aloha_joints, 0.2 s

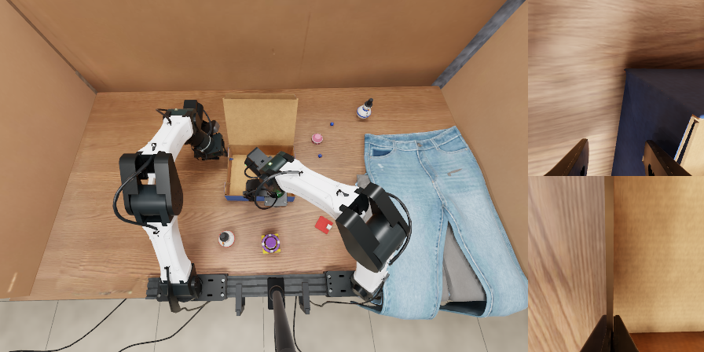R joints 44 112 78 -55 1 -45, 268 -7 64, 3 -1 -100, 100 -5 3, 3. L joints -1 128 96 -57 22 -6, 426 176 56, 2 -37 -93, 6 -93 37, 34. Camera 43 25 826, 36 0 -93, -3 -100 -1
[-0.013, 2.231, 1.681, -0.995, 0.376, -0.100, 0.37, 0.763, 1.961, 1.370, -0.960, 0.021, -0.778, 0.03]

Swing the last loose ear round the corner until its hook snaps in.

[-0.033, 2.248, 1.684, -0.969, 0.378, -0.134, 0.37, 0.765, 1.971, 1.384, -0.951, 0.020, -0.802, 0.00]
